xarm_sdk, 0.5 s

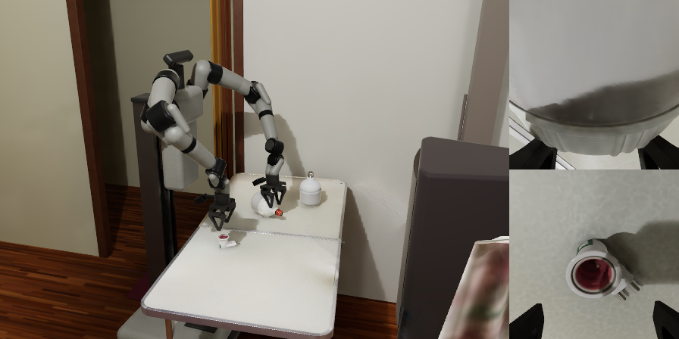R 247 -171 100, 0 0 -100, 0 100 0, 69. L 362 125 76, 13 -9 -99, 43 90 -2, 50. Camera 922 -1650 914, -32 88 -34, 94 35 0
right.set_servo_cartesian([247.2, -171.2, 99.8, -180.0, -0.3, 179.8])
right.set_gripper_position(653)
left.set_servo_cartesian([361.7, 125.2, 75.9, -178.8, 9.0, 154.8])
left.set_gripper_position(471)

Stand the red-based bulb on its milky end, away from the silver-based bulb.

right.set_servo_cartesian([247.5, -171.2, 99.9, -180.0, -0.2, 179.8])
right.set_gripper_position(662)
left.set_servo_cartesian([337.3, 144.0, 75.1, -180.1, 9.3, 155.0])
left.set_gripper_position(466)
